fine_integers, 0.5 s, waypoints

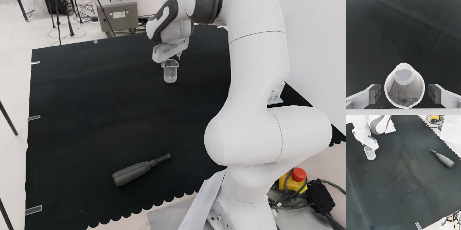R 698 -43 107, -1 0 -100, 44 -90 -1, 78. Camera -240 299 750, 66 -25 -71, -34 -94 2
69778,-4305,10747,-30520,-7147,136,7800

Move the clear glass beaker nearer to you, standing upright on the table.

69809,-4339,7868,-30594,-7180,94,7783
